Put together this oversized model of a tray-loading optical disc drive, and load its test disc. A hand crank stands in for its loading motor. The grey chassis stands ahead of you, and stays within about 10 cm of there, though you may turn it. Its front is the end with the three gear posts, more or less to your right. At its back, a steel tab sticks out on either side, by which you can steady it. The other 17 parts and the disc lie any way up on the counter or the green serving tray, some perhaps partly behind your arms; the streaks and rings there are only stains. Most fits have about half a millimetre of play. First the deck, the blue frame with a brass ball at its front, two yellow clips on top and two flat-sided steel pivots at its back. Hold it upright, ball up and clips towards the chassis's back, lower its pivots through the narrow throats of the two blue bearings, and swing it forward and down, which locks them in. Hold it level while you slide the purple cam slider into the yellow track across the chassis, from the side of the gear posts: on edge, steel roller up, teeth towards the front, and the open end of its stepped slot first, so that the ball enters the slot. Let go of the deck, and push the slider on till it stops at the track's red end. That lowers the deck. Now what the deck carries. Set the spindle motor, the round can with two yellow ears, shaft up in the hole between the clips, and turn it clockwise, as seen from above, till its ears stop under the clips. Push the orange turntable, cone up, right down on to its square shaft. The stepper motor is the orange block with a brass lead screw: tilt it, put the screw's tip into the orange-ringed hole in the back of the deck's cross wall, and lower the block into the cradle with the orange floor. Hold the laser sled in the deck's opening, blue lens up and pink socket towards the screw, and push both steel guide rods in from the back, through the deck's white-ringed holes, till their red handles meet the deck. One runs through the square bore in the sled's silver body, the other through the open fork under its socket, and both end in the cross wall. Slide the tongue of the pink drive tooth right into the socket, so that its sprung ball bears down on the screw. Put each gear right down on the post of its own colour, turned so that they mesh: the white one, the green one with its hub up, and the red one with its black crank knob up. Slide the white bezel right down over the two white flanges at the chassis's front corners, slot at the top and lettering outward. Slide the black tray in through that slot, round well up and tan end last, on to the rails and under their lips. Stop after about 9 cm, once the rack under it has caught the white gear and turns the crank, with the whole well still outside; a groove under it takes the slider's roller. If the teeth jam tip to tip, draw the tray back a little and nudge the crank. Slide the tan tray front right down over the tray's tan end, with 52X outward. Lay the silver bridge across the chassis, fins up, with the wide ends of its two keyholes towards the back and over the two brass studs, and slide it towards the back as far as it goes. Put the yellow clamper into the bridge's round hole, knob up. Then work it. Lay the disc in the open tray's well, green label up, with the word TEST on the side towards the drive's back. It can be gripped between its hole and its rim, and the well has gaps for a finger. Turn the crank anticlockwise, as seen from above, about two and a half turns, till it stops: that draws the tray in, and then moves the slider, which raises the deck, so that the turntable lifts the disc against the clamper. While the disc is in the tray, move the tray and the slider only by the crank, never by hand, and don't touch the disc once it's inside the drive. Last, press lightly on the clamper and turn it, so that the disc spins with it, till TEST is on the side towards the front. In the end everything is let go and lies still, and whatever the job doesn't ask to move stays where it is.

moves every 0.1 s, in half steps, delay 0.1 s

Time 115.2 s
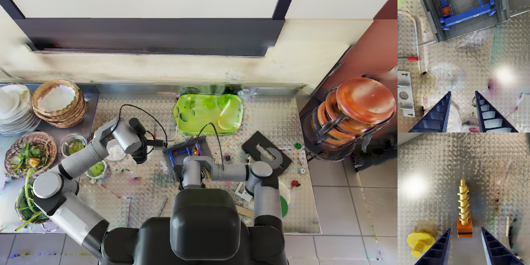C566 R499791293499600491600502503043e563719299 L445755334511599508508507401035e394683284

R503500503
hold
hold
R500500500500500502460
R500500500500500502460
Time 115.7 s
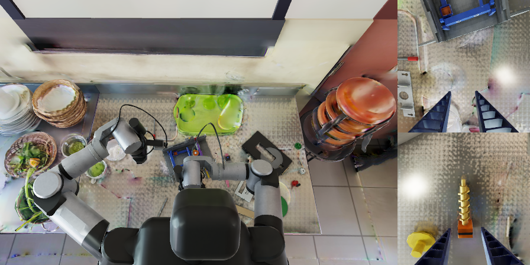C566 R499791294499600491600502502028e563718300 L445755334511599508508507401035e394683283

R500500500500500500472
R498500500500500500481
R498500500500500500481
R500500500500500500481
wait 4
R494460508500508502490 L463494501513498503500
R492420516503514503490 L426488501526496506500
R473400552506538509490 L425488498526496506500
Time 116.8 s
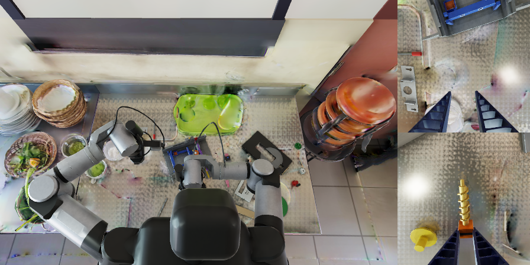C566 R499786294498600491600502498019e564716301 L439754335509598515509514401035e391682280

R463402575505560513490e511438522 L443492495521498503500
R459418592506568517490e511442518 L470496497511500502500
R456432599506568517490 L493500496
R452464606500568518490
R447488620498568519490
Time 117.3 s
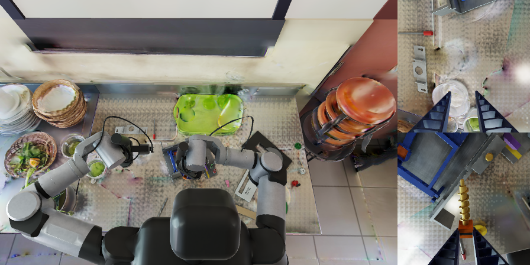C566 R488765318481598502579516440019e564706305 L429752335507596527510526404035e385676268

R448514617495568520490
R447526614495566522490
R458542597492558518490
R462550581492550518490
R482544545496528509490
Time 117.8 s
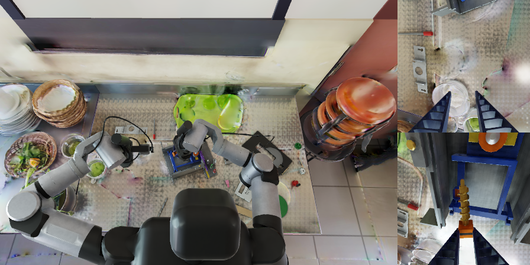C566 R476772343468594511535522409019e558709304 L429752335507596527510526404035e385676268

R497536511499508502490
R498518500
R500506498
hold
hold
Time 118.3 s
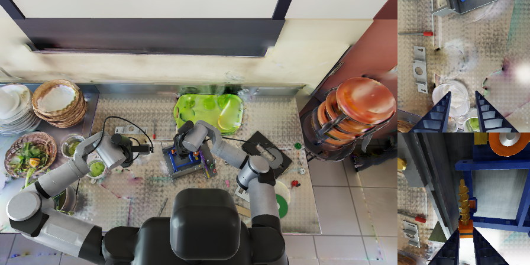C566 R475778347466593512527522406019e556712303 L429752335507596527510526404035e385676268

R498504500
R498510500499500502490
R498512500
R500512500
R498512499499502502490
R498512499
R498512500
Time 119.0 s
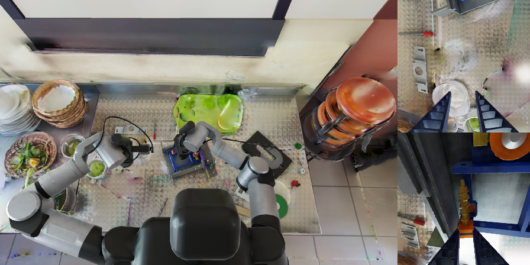C566 R474780347465593512526521406019e556714302 L429752335507596527510526404035e385676268

R498512499
R500512498501500498490
R500510498502500493490
R502508500502498493490
R505504503
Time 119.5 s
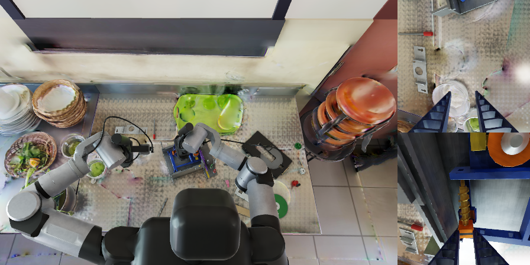C566 R475783347468594513527522406019e555714302 L429752335507596527510526404035e385676268

R509504504e503488505
R509502504e505488505
R507500504
hold
hold
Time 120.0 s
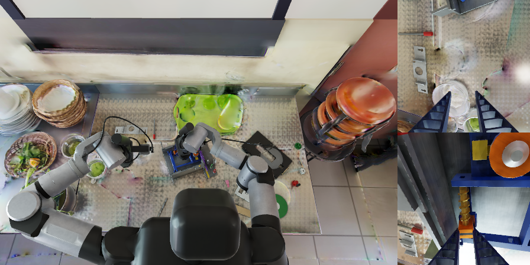C566 R476784348469594513527522406019e555713303 L429752335507596527510526404035e385676268

hold
R500502500502500493490
R498506499505500486490
R495508497506500482490
R498510499506500482490
R498506499504500491490
hold
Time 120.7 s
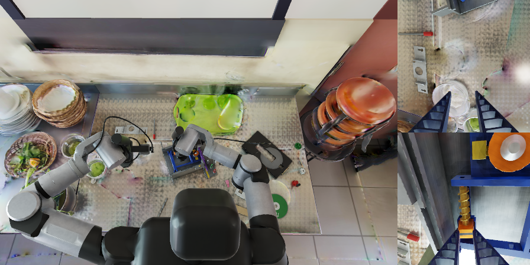C566 R476785348480597517529522407019e549711303 L429752335507596527510526404035e385676268

R500500500
hold
hold
hold
R500500500500500500514 L500500500500500500495
R500500500500500500506 L500500500500500500495
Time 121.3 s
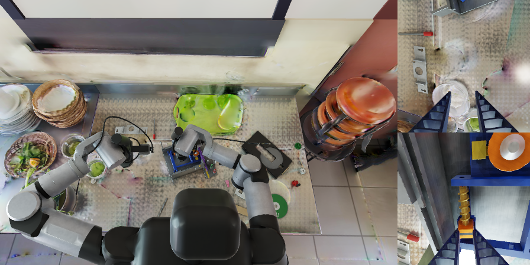C566 R476785348481597517529522407021e549710303 L429752335507596527510526404033e385676268

hold
hold
hold
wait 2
R503482497 L519520469493482496500
R507464494 L536540438485464489500
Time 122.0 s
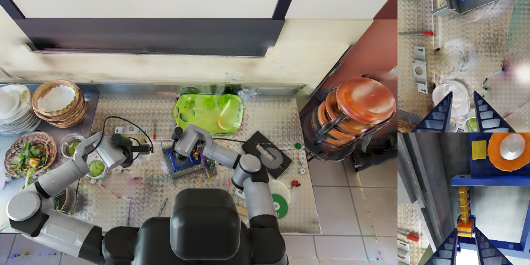C566 R476785348481597517529522407025e550710304 L430753334507596526513525404030e385677268

R508448492 L548556410478458487500
R508444490 L553562403476452487500
R531432491509480496500 L556564398474452488500
R553424491517462492500 L556562398474452488500
R584448490521450487500 L556562400473452492500
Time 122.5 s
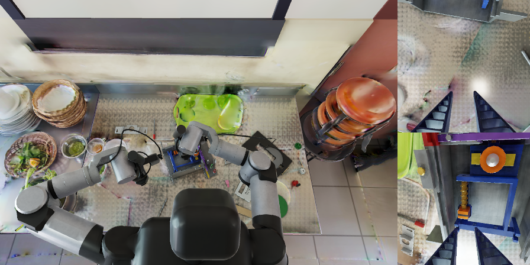C566 R483771346482596519539525411025e559704305 L444767311511599511556503417030e386683271

R603476485524444482500 L556562398472452494500
R619496481524442480500 L554560399472450496500
R621500481524442480500 L554560400472450496500
R621502481523444476500e605494456 L542548420479464497500e511564502
R621502481523444474500e599492449 L531536439483474498500e507552494
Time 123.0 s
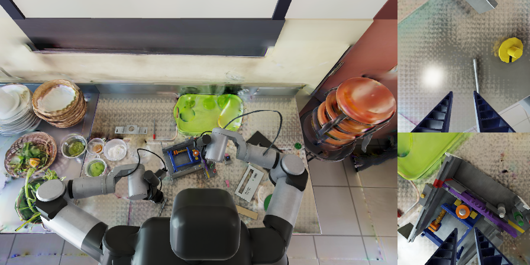C566 R515766342485593533585529455025e587698299 L459784284515599493588483456030e389696276

R617502482521444476500 L515518470491486498500
R616504484523444474500 L502504489
R593542486522446472500
R569580485520448471500
R545584481512460474500
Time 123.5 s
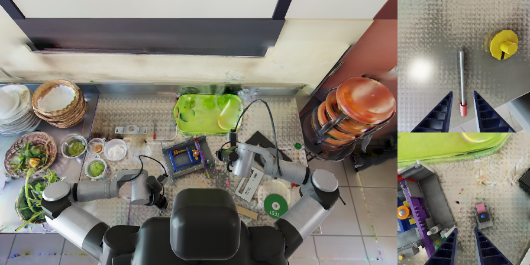C566 R541773340488588547599509510025e606696286 L461786281517598490590481462030e390701275

R532568486508470482500
R513536493504484491500e507522486
R507512496e502514491
hold
hold
